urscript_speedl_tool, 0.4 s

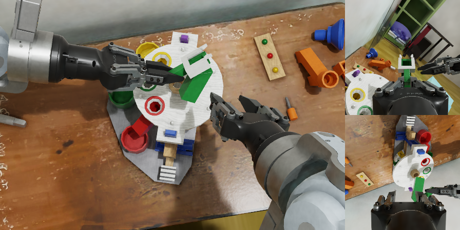R 71 607 168, -24 76 61, -95 -31 2, 46. L -7 618 208, 95 31 -4, 17 -63 -76, 14. Camera 864, -2 97 23, 100 2 0

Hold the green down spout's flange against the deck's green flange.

speedl(in_tool([-0.097, -0.006, -0.041, -0.35, -0.05, -0.20]), a=5) # right
rq_move(255) # right
speedl(in_tool([-0.030, -0.054, -0.106, 0.04, -0.22, 0.38]), a=5) # left
rq_move(255) # left
